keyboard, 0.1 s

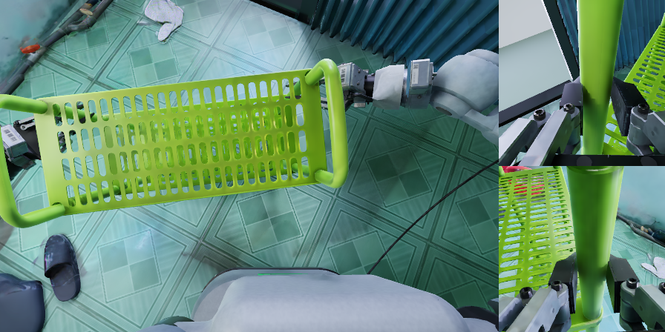R 86 493 293, -89 41 20, 7 -32 95, 22. L -330 483 242, 74 11 67, 62 27 -73, 22. Camera 1103, 0 97 26, 100 0 0

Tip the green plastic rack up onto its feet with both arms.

R> a2 w15 k1 x22 L> a2 w15 k1 x22
